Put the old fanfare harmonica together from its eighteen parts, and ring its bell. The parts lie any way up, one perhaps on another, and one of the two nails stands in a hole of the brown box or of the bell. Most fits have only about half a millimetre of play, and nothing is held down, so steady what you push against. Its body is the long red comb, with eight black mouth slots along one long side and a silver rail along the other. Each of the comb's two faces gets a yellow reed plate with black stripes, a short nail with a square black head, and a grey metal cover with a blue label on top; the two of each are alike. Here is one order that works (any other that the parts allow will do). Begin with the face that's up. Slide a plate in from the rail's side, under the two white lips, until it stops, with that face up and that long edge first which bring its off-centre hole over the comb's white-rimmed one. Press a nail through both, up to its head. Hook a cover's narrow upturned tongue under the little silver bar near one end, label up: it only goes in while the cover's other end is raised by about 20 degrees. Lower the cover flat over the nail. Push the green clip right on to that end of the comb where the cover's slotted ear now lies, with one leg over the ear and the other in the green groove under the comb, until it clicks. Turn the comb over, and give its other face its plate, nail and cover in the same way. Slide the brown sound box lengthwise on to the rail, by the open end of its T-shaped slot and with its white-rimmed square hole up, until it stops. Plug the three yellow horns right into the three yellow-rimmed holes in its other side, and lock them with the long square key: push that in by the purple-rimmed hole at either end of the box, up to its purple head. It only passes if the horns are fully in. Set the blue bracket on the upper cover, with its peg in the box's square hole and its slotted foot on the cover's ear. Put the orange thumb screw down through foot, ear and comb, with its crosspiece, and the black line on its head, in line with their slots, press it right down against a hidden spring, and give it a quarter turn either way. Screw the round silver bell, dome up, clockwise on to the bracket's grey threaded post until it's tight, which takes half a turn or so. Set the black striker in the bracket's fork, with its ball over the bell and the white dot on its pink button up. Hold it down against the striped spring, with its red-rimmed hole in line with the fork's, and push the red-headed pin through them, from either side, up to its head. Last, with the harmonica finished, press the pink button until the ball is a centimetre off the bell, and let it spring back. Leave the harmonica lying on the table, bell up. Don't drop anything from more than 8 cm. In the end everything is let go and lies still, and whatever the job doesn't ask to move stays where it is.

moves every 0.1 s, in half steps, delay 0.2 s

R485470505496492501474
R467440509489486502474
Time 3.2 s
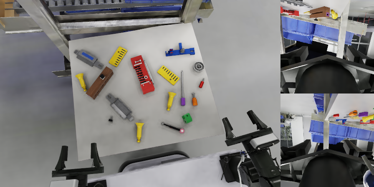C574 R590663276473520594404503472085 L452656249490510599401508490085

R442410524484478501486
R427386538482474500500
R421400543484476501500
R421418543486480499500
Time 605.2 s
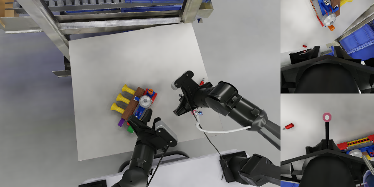C574 R544664292481595523420498439004 L514650274523555580432450554031

R522444541504546528497
R518444541504544528497
R514444540504544529497
R512444539504544529497
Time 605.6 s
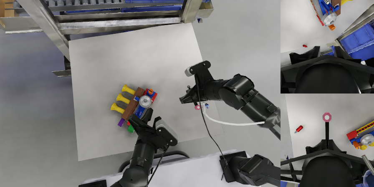C574 R549659298478594527408490461004 L514650274524555580432450554031

R511446537504544529497
R509446537504544529497
R505448534504544531497
R501448533505544534497
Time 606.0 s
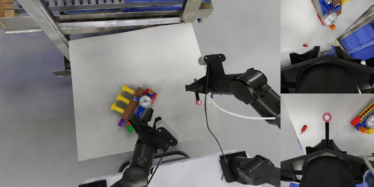C574 R553655303475592531403479485004 L514650274524555580432450555031

R495448532505544534497
R491448533505544536497
R487450530503542535497
R484452529500542537497
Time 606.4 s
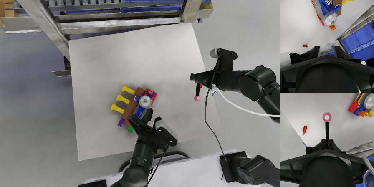C574 R554652306472589535406467509004 L514650274524555580432450555031

R473454523498540536497
R465458521496538538497
R452466514494536538497
R441474508490534539497
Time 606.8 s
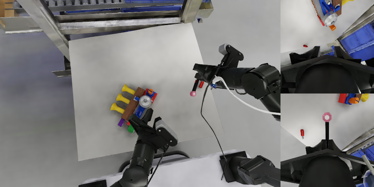C574 R553649307467587536417455532004 L514651274524555580432450555031

R425488496487528534497
R412496483483522531497
R418496482486516528497
R420498475487508522497
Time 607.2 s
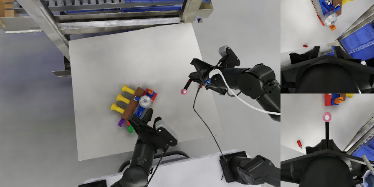C574 R545650305461586533430449550004 L514651274524555580432450555031

R420500471490502516497
R425502468491498514497
R438496476495498513497
R447494479497498512497
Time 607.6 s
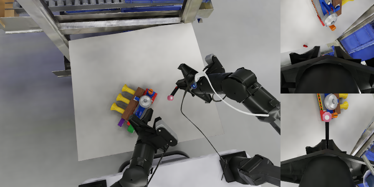C574 R534654299458587525434451557004 L514651274524555580432450555031

R455492482500498510497
R459492483500496508497
R465492484501496506497
R468492489503496507497
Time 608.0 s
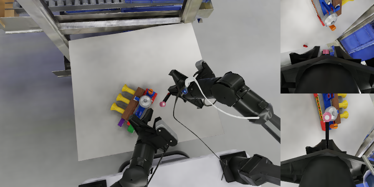C574 R529656295456587521433453557004 L514651274524555580432450555031

R471490492502498509497
R473490492502498509497
R473490492502498509497
R473492490501498506497
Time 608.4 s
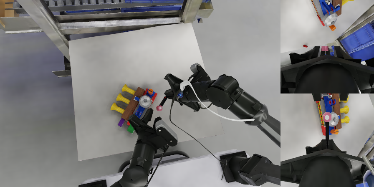C574 R527657292456588519432454556004 L514651274524555580432450555031

R477490493503498507497
R480488498503500507497
R483484503502500509497
R485484503502502509497
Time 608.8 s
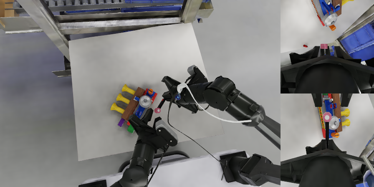C574 R525658290456588517431454556004 L514651274524555580432450555031

R485484503505500507497
R485484503505500507497
R487484503505500507497
R491486504503502507497
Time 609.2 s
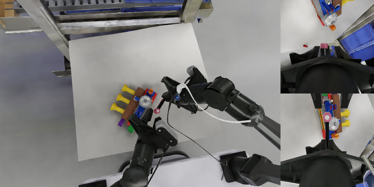C574 R524658291455588517431454556004 L514651274524555580432450555031

R493488503
R496490501
R498492502
R500494500
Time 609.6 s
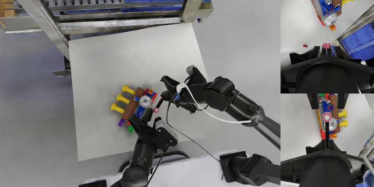C574 R523657291453587518432452556004 L514651274524555580432450555031

R500496500
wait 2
L502510509500502500500
L505516515
L505518515500504502500
L509516516500502502500
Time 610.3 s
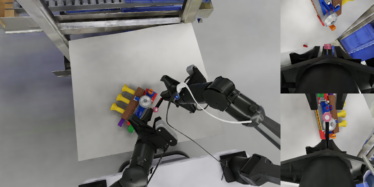C574 R523657291453586518433451556004 L514651275525555580432451555031

L509512516
L508508518500500498500
L507502514
L507504514
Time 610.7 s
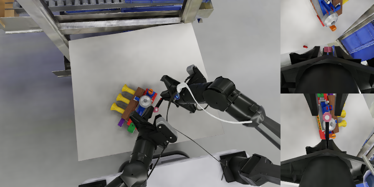C574 R523657291453586518433451556004 L515653277525555580434450556031

L507508516500498500500
L504510517
L503506513
L504500509
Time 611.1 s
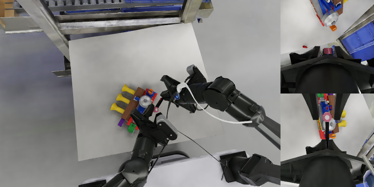C574 R523657291453586519433451556004 L515654279525555580434450556031

L503498507
L503498507
L503496507
L501496504
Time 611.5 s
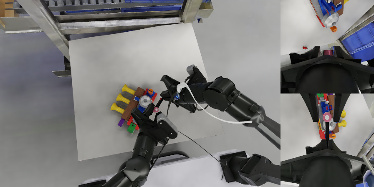C574 R523657291453586519433451556004 L515655279526555580434450556031

L501496504
L500498502
hold
L500500500500498500470
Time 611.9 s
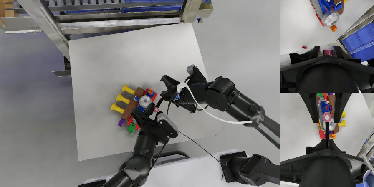C574 R523657291453586519433451556004 L516655280526554580433450555031

L500498500500498500470
L502500500500500500483
L500500500500500500484
L500500500500500500484
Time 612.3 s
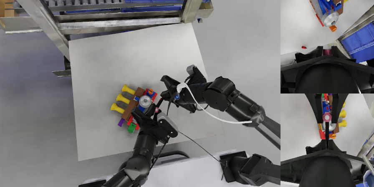C574 R523657291453586518433451556004 L516655280525554580433450555017

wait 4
R500500500500500500514
R500500500500500500509
R500500500500500500506
hold
hold
hold
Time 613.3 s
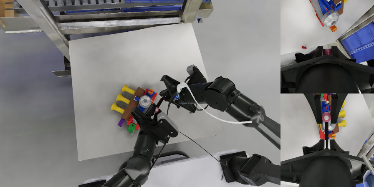C574 R523657291453586519433451556014 L516655280525555580433450555017

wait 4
R517476496 L499506496496500499490
R534452493502498498500 L498512491494502499490
R537448489 L498512491494502499490
R557460502510494492500 L494516489492502498490
R573476512517490487500 L493520486490504498490
R590484519522488484500 L489526483489504496490
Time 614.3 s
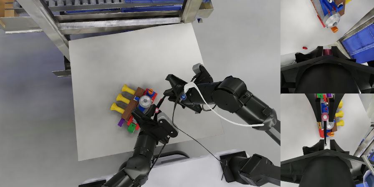C574 R527649290451585520433449554014 L516656279526556579433452556017

R568496515515490485500 L492520488491504496490
R569504511514490483500 L492526482487504493490
R578508510516488481500 L491534476484506490490
R589510513519486477500 L490540469482508488490
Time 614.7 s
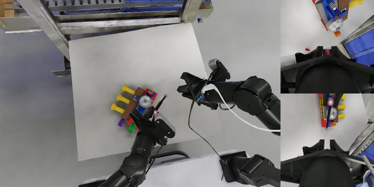C574 R538645292454584527428446544014 L515658278527559576432456559017

R596512512522484474500 L491542463479508481490
R596514508522484472500 L492538459479508475490
R591516507520486474500 L496534460480508471490
R589518503518486471500 L495524464485504466490
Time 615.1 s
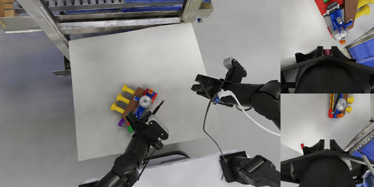C574 R552644294459584535421448531014 L512664273533565569431467564017

R592522501517486469500 L496514471490500461490
R582524499514486472500 L499506477494498460490
R585526496515486470500 L495496487499496459490
R588528492515484466500 L491488492503492458490
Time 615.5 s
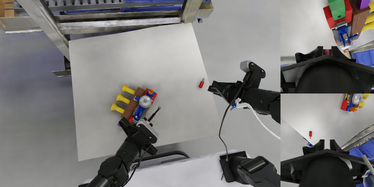C574 R566644293466583543413455519014 L508668268542564565427481566017

R575528494511486470500 L493484496504490462490
R577530492511486468500 L487482501509488465490
R580532488512486464500 L482478506513484466490
R570532490509488467500 L483476511515486470490
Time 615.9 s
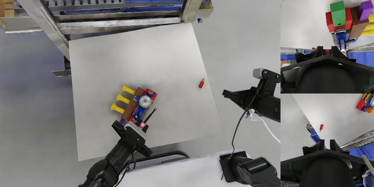C574 R577646290474583549406466508014 L505668267547557567422492562017

R565532491507488469500 L482472517516484473490
R561530493504490470500 L484470519515486477490
R557530494504490472500 L484470517517486479490
R547526498503492476500 L488472518515488479490
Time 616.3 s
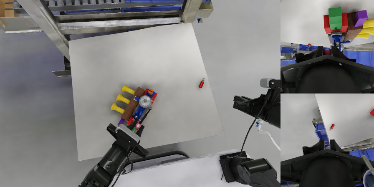C574 R588648286482583554402480499014 L501668267547552572417497556017

R539526498500494480500 L490472516514490481490
R535524501500496482500 L490472516514490483490
R530524502497496483500 L493474515514492484490
R528522504497498485500 L493474515514492484490
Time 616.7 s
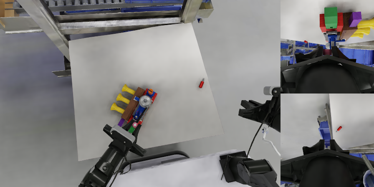C574 R593650284488582556401490493014 L498667268546548575415499553018

R525522505497498485500 L492474517514490484490
R525522505497498487500 L493474515514490484490
R525522505497498487500 L492474517514490484490
R522520505496498489500 L493476515513492486490
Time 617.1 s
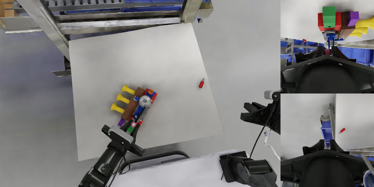C574 R596651282491582557400496491014 L497667268545547576414500551018

R515518507496500491500 L495478515513492486490
R512516511495502495500 L497478514513494488490
R510516512495502497500 L499476514513494488490
R508516512495502497500 L499476514511494488490
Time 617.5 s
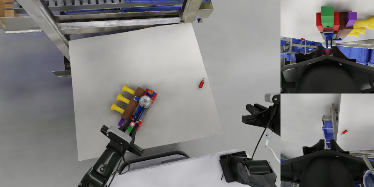C574 R598652282493581558401499490014 L497667268544545577413500550018

R507516514495502497500 L499476514511494488490
R507516514495502497500 L499478512510496490490
R506514511495502497500 L502482511510498492490
R505512507494502499500 L502486509507498495490
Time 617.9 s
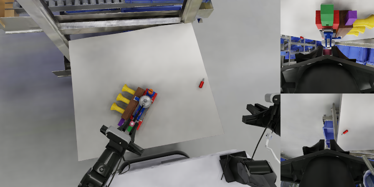C574 R598652282494581559401500490014 L496665269544543579412502548018

R503510505 L501492504
R502506502
hold
hold
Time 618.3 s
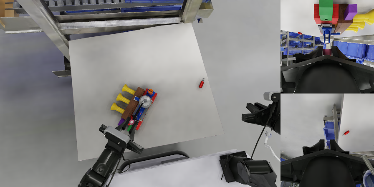C574 R599653283495582557400501490014 L496663270544539581412502547018

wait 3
L502506500
L502512500500502498490
L502514500
L502516498
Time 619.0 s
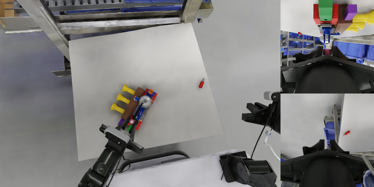C574 R599653283495582557400501491014 L496664270544539581412502547018

L500516500
L498512500
L498506500
hold
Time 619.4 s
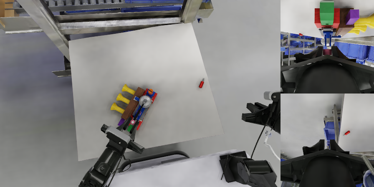C574 R599653283495582557400500491014 L497667270545539580412502548018

hold
hold
L496502499
L494504499
L496506499
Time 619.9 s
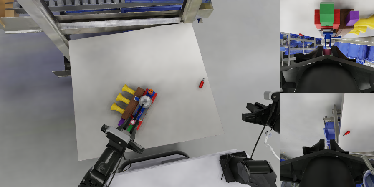C574 R599653283495582557400500491014 L497667270545539580412502548018

L498506500
L500506500
L502508498
L502512498
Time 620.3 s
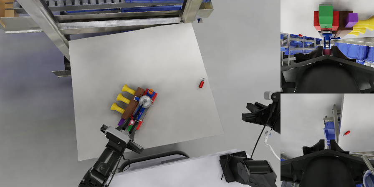C574 R599653283495582557400500491014 L496668270545539580412502548018

L502514498
L500514498
L500512498
L500510498
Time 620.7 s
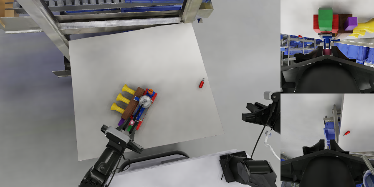C574 R599653283495582557400500491014 L496670270545539581412502548018

L500508498
L500508498
L498508498
L498508498
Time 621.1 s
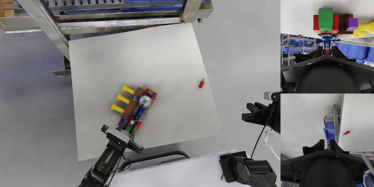C574 R599653283495582557400500491014 L496670270545537581412503548018

L499508496
L499508496
L500508498
L500506498
L500506498
L500504498
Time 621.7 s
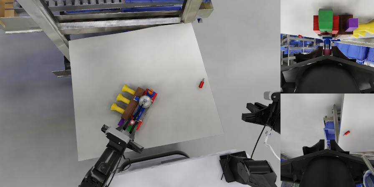C574 R599653283495582557400500491014 L496670270545538581412503548018

L500504498
L498504498
L498504498
hold
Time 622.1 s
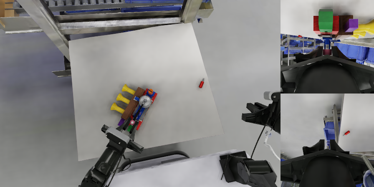C574 R599653283495582557400500491014 L496670270545538581412503547018

hold
hold
R492510517492512500514
R487520534483524503514
R476526554482538500508
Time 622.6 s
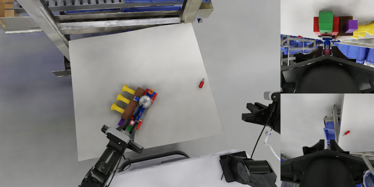C574 R599654283495583556400500491020 L496670270545538581412503547018

R472528566484544497500
R480516547493534496500
R474514546501530494500
R467512548506528491500
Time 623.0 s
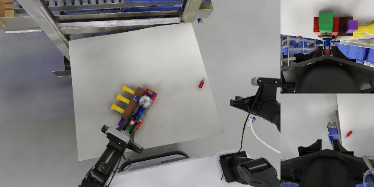C574 R593661292505590543401500512027 L496671270545539581412503548018

R460514555508530490500
R453514555515528489500
R450514551519526490500
R446512550522524490500
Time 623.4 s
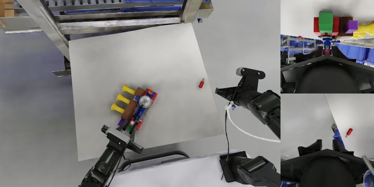C574 R586666300514590542404503526027 L496671270545539581412503548018

R468500536518516492500
R471500531520512492500
R472498527522510492500
R470500526522510492500
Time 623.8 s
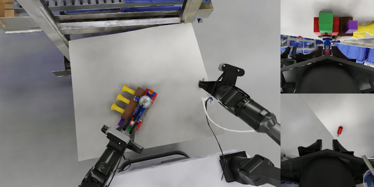C574 R576671306520587545407503536027 L496671270545539581412502548018

R474494525522508492500
R487486522520506492500
R500484518516504491500
R509484516514504493500
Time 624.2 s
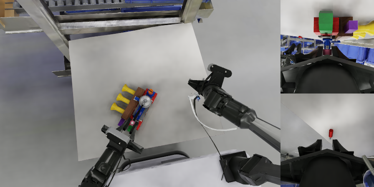C574 R568676308523584549409501540027 L496671270545539581412502548018

R514484513514502493500
R514484511514502493500
R516484512512500490500
R519488508511500488500
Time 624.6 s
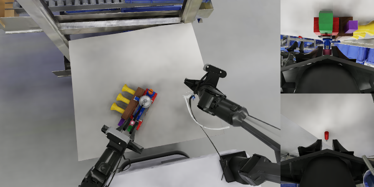C574 R567679310523583551409499542027 L496671270545539581412502548018

R519488506511500488500
R522482505510500490500
R523476505510500490500
R524472503510500490500
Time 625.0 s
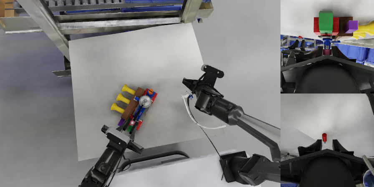C574 R566682311523583551409499542027 L496671270545539581412502548018

R524470503511500488500
R526470502511500488500
R526470502509500488500
R524470501508502490500
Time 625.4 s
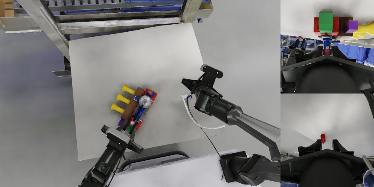C574 R565682312522582553409498542027 L496671270545539581412502548018

R518474500506502493500
R513484499
R506492499
hold
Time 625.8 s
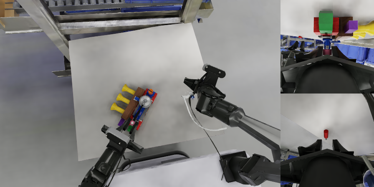C574 R568678312526580555409500542027 L496671270545539581412502548018

hold
hold
hold
R500514502
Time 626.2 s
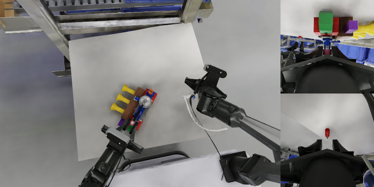C574 R569678312526579555409501542027 L496671270545539581412502548018

R501526504498502502500
R501526504
R495532503
R497534503
R497530503
R499528504
